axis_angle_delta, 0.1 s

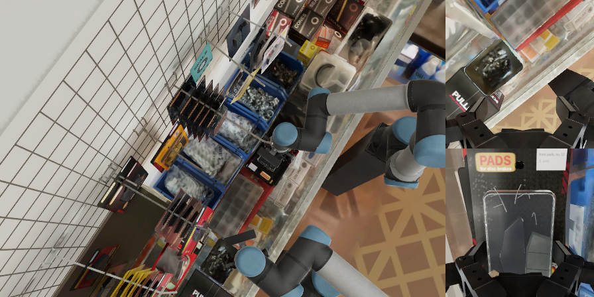R 378 -13 95, 0 -1 -100, 99 -12 0, 81. L 282 402 321, 0 0 -100, -66 -75 0, 85. Camera 353 417 1774, 12 -19 -97, -85 -53 0

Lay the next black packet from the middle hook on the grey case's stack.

right position: 0.0 0.0 0.3; rotation: 0.31 0.61 -0.73 0.1; gripper: 8.5
